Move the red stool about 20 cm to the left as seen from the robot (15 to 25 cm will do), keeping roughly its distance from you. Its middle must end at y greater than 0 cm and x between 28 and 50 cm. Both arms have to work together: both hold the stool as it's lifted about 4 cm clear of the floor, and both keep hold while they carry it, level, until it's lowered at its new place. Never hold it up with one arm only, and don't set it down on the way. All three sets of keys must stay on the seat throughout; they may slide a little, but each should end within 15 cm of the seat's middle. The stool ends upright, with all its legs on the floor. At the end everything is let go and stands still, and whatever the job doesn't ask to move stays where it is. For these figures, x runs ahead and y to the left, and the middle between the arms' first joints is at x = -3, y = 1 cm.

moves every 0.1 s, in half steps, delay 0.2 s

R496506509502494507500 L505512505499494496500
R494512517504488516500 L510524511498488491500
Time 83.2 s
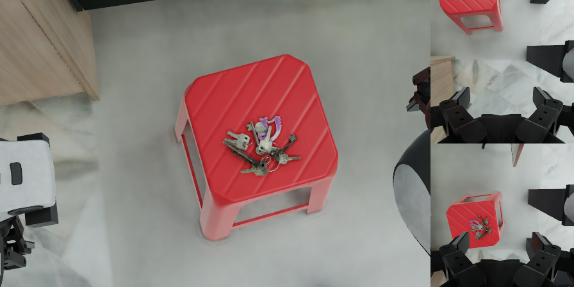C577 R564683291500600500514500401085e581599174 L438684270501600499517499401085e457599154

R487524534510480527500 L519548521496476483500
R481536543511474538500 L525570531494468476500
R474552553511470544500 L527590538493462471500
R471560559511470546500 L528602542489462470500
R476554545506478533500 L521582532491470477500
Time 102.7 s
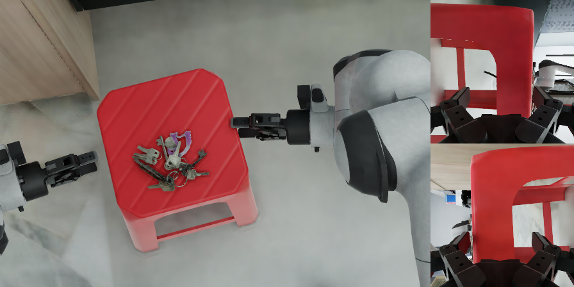C577 R509804327402521505522598500085e563676290 L435805310591523535523403506085e407677258

R526422494496502493500 L497410481494498500500
R518444492495504495500 L505432481494498499500
R513466491495504497500 L511454480493498496500
R509482488494502499500 L514470479493500494500
R509488490 L513476481495500495500
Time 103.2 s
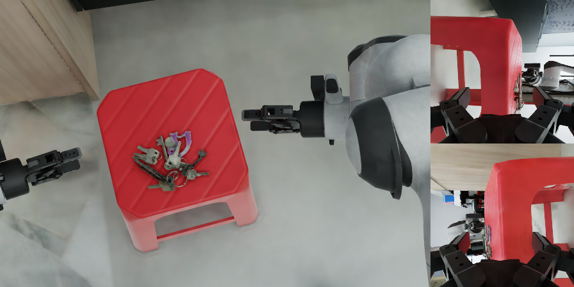C577 R514794328403525505525597501085e564664290 L430794309590527535526404507085e406666258

R508488494 L512476485495500495500
R507488496 L510476486495500495500
R507488496 L509476488495500495500
R507486496 L509476488495500495500
R507486498 L509476488495500495500
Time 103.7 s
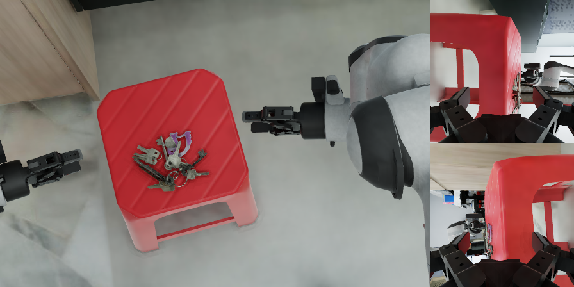C577 R514794327403525505525597500085e564663290 L431794308590527535526404507085e406665258

R504488499 L509476488495500495500
R502490500 L509476488495500495500
R502492500 L509476490
R502494500 L506476491
R502494500 L505480495
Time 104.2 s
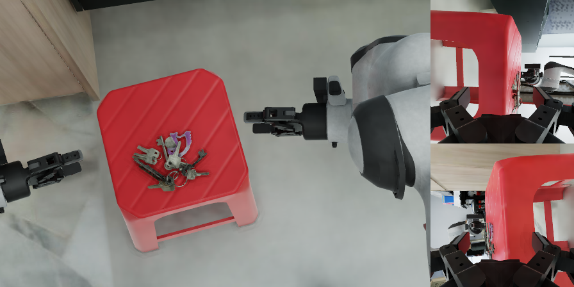C577 R515793326403525505525597499085e564662289 L431793307590527535525404509085e406664258

R501494502 L502486499
R500496502 L502492499
L502496499
hold
hold
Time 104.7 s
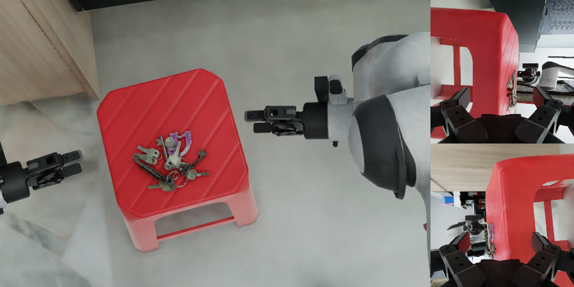C577 R515792327403526505526597498085e564661289 L432791307590526535524404510085e406662257

hold
hold
hold
hold
hold
hold
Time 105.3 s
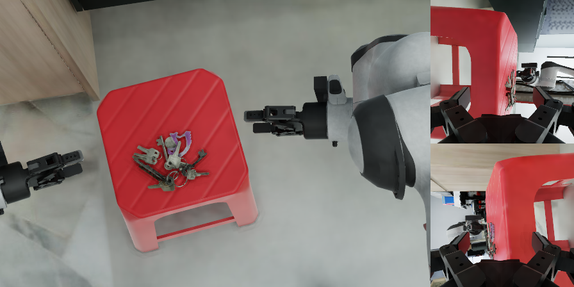C577 R515792327403526505526597498085e564661289 L432791307590525535523403510085e406662257

hold
hold
hold
hold
hold
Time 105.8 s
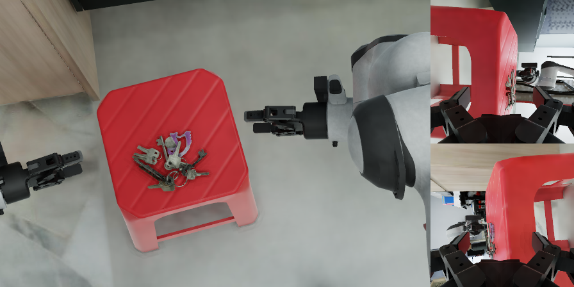C577 R515792327403526505526597498085e564661289 L432791306590525534524403510085e407662257

hold
hold
hold
hold
hold
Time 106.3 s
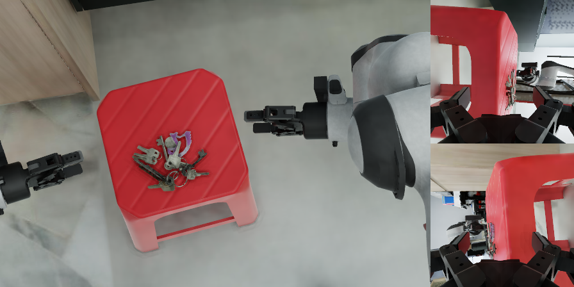C577 R515792327403526505526597498085e564661289 L432791306590526534524403510085e407662258

hold
hold
hold
hold
hold
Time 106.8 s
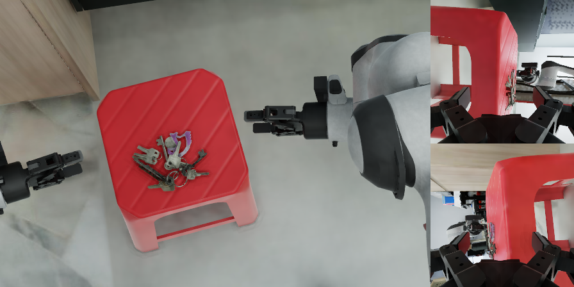C577 R515792327403526505526597498085e564661289 L432791307590526534524403510085e407662258

done
